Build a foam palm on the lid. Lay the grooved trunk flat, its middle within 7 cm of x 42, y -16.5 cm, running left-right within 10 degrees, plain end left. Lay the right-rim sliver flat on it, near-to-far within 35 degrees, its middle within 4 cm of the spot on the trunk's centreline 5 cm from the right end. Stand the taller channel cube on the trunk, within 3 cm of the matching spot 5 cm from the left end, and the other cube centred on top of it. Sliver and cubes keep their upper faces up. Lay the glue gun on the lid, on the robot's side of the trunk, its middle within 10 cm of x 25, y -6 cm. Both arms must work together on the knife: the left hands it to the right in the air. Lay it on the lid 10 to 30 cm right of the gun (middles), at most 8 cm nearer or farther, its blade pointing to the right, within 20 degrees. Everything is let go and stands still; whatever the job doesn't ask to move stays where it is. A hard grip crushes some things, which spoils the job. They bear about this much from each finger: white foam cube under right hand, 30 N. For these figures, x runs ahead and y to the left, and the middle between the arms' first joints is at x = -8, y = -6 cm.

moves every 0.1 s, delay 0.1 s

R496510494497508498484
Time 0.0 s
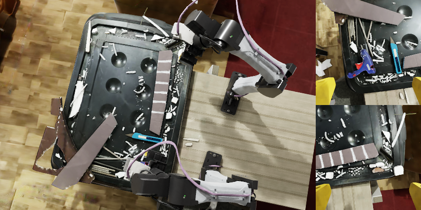C584 R526756332457589514534501594094 L486751221454587518536499593094

R492519488495515497484
R489528483493522496490
R486528483493526497500
R485527487493530498500
R484527488493532498500
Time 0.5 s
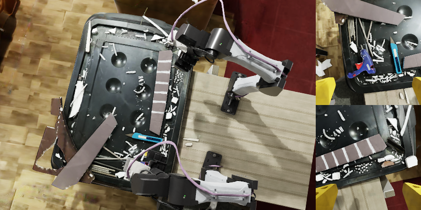C584 R523765325466593513549505587078 L486751221454587518536499593094

R483528488493533497500
R484528487493533497500
R484528486494532497500
R486529486494532497500
R486530485494532497500
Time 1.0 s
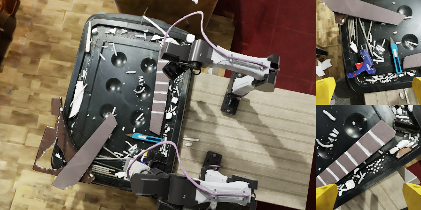C584 R518776318478597514576508565078 L486751221454587518536499593094

R486530485494532497500
R486530484494532497500
R486530483494531496500
R486530482493531496500
R487531481493531496500
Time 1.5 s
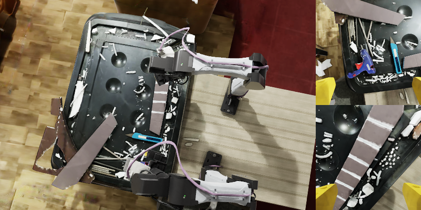C584 R512788311489599511594507534078 L486751221454587518536499593094

R492521486494523497500
R493519485494521497500
R494517486495519497500
R493519484495518496500
R495514487496513497500
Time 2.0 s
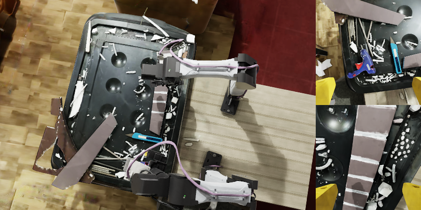C584 R508797307495600507600504507078 L486751221454587518536499593094

R496511489496512498500
R497508491497511498500
R498509490497510497500
R498510490497508496500
R497509490497508497500
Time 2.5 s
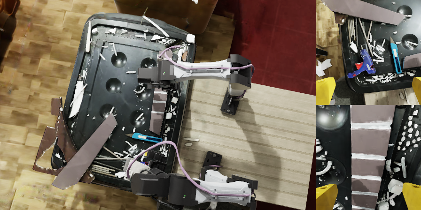C584 R505801304497600503600503493078 L486751221454587518536499593094

R497508491497507498500
R496507491498507498500
R498505492498506498500
R499504494499504498500
R500501496499502498500
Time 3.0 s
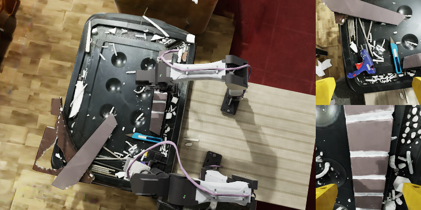C584 R504804302499600501599501485078 L486751221454587518536499593094

R501500497
R501500497
R501500497
R501500497
R501500497
R501500497
R502500497
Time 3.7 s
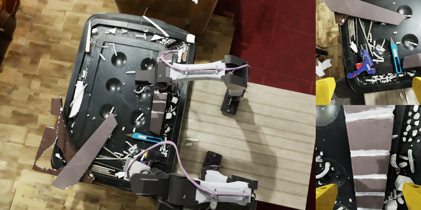C584 R504804301499600500599501484078 L486751221454587518536499593094

R502499498
R503499499
R502500500
R502500500
R502500500
R502500500
R502500500
R502500500
hold
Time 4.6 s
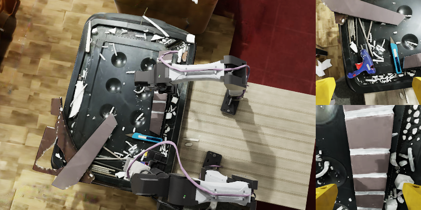C584 R504804301500600500599500484078 L486751221454587518536499593094

hold
hold
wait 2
R499510499
R499520498
R499527498
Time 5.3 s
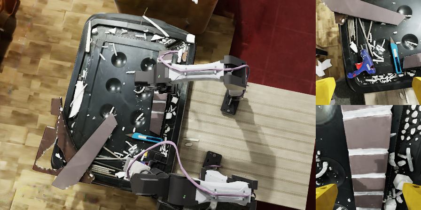C584 R504805301501600500599499484078 L486751221454587518536499593094

R500532498
R498528499
R497524500
R497519500
R498516500
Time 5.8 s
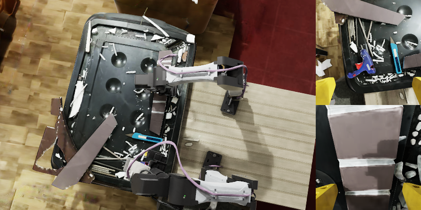C584 R504814300502600500599498484078 L486751221454587518536499593094

R498512500
R499509500
R500508500500500501495
R501507500500500501495
R501507500501500501491
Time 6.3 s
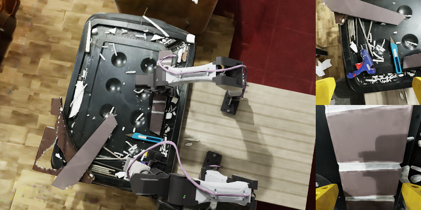C584 R504815300501600500599499484075 L486751221454587518536499593094

R501507500501500500491
R501507500501500500491
R502506501501500500491
R502506501501500500491
R502505501501500500491
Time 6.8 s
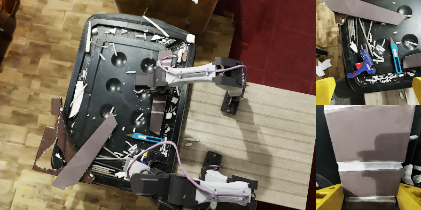C584 R503816300500600500599500484060 L486751221454587518536499593094

R502506501501500500491
R503506501501500500495
R503506501501500500495
R503499501501500500495
R503493501501500499506
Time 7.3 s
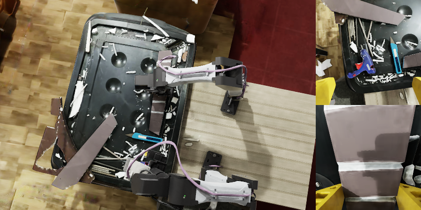C584 R503816300500600500599500484059 L486751221454587518536499593094

R503483501
R503474501
R502478501
R504486501
R506492501
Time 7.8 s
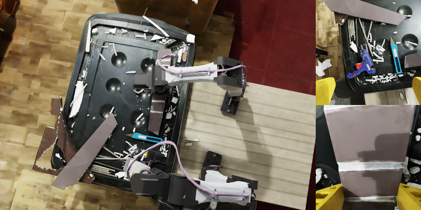C584 R503811300501600500599499483059 L486751221454587518536499593094

R505493501
R502493501
R502493501
R501493501
R501493501
R501493501
R501493501
R501493501
R501493501
R501493501
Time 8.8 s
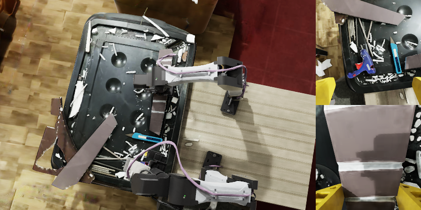C584 R504811300503600500599497483059 L486751221454587518536499593094

R501495502
R501498502
R501501502
R501502502
R501502502
R501502502
R501502501
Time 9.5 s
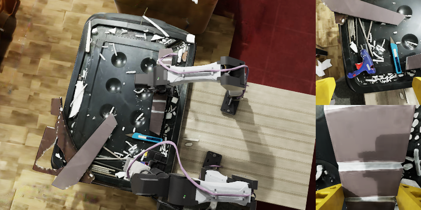C584 R504809300500600500599500484059 L486751221454587518536499593094

R501502501
R501502501
R501502501
R501502500
R501502500
R489502507500502500500
R477501514500505500500
R465501521500507500500
R459504526500509499500
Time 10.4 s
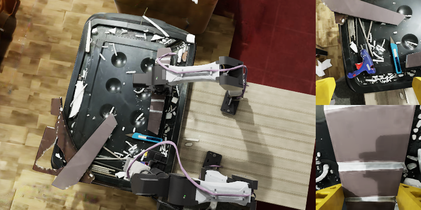C584 R500808301499600501598501482059 L486751221454587518536499593094

R465506526499509498500
R467507524499509497500
R470507522499509497500
R473507519499508496500
R479511517499507496500
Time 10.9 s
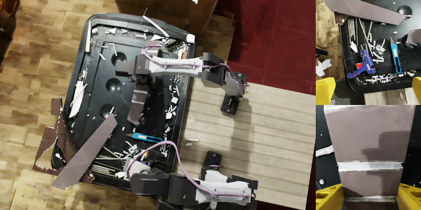C584 R483807310497600501596503472059 L486751221454587518536499593094

R485513514499507495500
R489514513499506496500
R490514511499505496500
R494512509499504496500
R496514507499503497500
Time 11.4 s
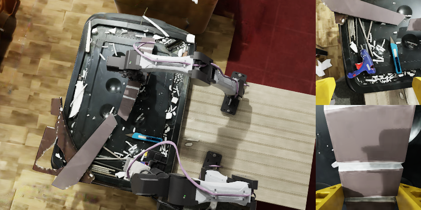C584 R476808314498600501594502466059 L486751221454587518536499593094

R499517506499502497500
R499519506499502497500
R499522506499502497500
R498524506499502497500
R498523506499502497500
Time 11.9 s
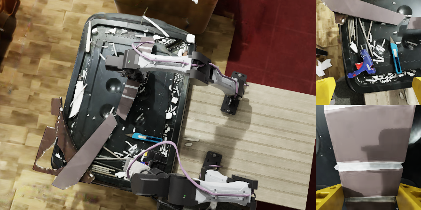C584 R475809315498600501594502466059 L486751221454587518536499593094

R498521505499502498500
R499519505499502498500
R499517505
R499515505
R499514505
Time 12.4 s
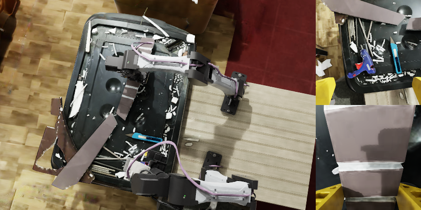C584 R475811315499600501594501465059 L486751221454587518536499593094

R499514505
R499514505
R499514505
R499514505
R499514505
R499514505
R499513504
R499509502
R499504499
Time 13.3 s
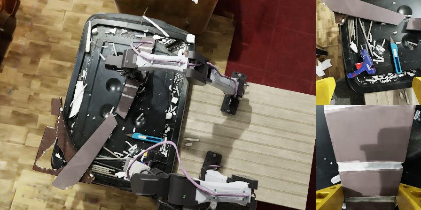C584 R475814317501600501593500464059 L486751221454587518536499593094

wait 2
R500500498
R501500498
R501500498
R501500498
R501500498
R501500498
R501500498
R501500498
R501500498
R501500498500500499518
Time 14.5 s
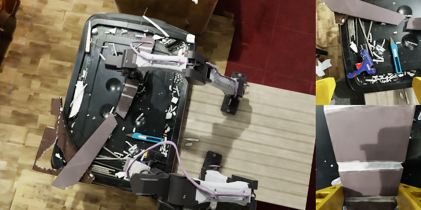C584 R475815317500600501593500464059 L486751221454587518536499593094

R501500499500500499518
R501499499500500500512
hold
hold
R499498500
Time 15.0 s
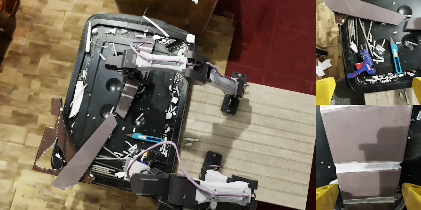C584 R475816317501600501593499463076 L486751221454587518536499593094

R499487500
R499478500
R500463503501494501495 L505508511499500498460
R502454506502488502495 L510517521499500497460
R505466505501489500491 L510515519499500497464
R512478512502486498491 L511515520500498498485
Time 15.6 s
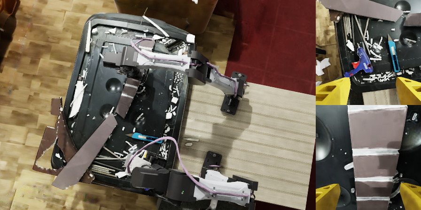C584 R473806317497600501594503467071 L488755225458589518538499592052

R516485520503484497491 L510513521499496500492
R516485528503482499491 L514519528499497499500
R516485532504480500491 L515521530499496498500
R516484533504479500491 L513521528499494498500
R514481532505478502491 L512521528499494498500
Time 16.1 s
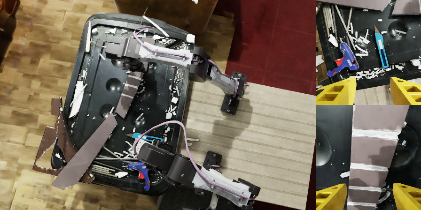C584 R478805324501600500599499483054 L494764236464592517541499591041

R513480532505477503491 L512521528499494498500
R514481532505477503491 L511523528499494498500
R511481533506477505491 L511525529498493497500
R510483534506477505491 L511527530498494497500
R509483534506477505492 L511527530498494497500
